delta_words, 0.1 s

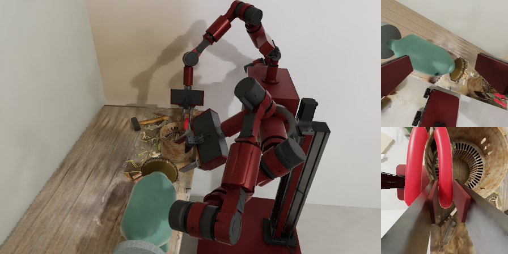R -19 711 1111, -4 94 -35, -100 0 9, 19. L -26 531 626, -75 65 13, -18 -38 91, 92. Camera 888, 0 56 83, 100 0 0

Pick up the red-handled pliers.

R right 3 near 15 tipaway 0 close 19 L right 0 tipaway 0
